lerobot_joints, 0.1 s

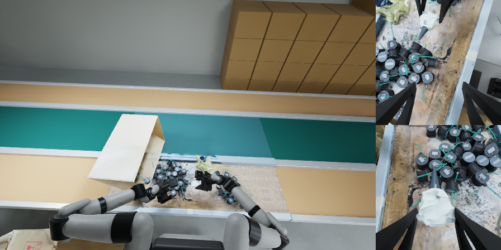R joints -12 51 -30 -121 5 25 -57, 411 -54 101, 4 70 -71, 100 -6 1, 51. L joints -45 80 -72 -136 34 25 -14, 330 97 161, 28 -55 -78, -93 -35 -8, 65. Camera -71 9 1165, 68 1 -74, 4 -100 2
{"right_j1.pos": -11.6, "right_j2.pos": 51.3, "right_j3.pos": -30.2, "right_j4.pos": -121.0, "right_j5.pos": 5.0, "right_j6.pos": 24.8, "right_j7.pos": -56.9, "right_grip.pos": 56, "left_j1.pos": -44.6, "left_j2.pos": 79.6, "left_j3.pos": -71.5, "left_j4.pos": -136.4, "left_j5.pos": 34.1, "left_j6.pos": 24.9, "left_j7.pos": -14.3, "left_grip.pos": 72}

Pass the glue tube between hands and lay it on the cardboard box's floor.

{"right_j1.pos": -15.0, "right_j2.pos": 49.3, "right_j3.pos": -31.5, "right_j4.pos": -117.4, "right_j5.pos": 2.4, "right_j6.pos": 18.2, "right_j7.pos": -64.7, "right_grip.pos": 49, "left_j1.pos": -43.2, "left_j2.pos": 78.8, "left_j3.pos": -74.0, "left_j4.pos": -134.1, "left_j5.pos": 36.5, "left_j6.pos": 17.0, "left_j7.pos": -9.2, "left_grip.pos": 73}
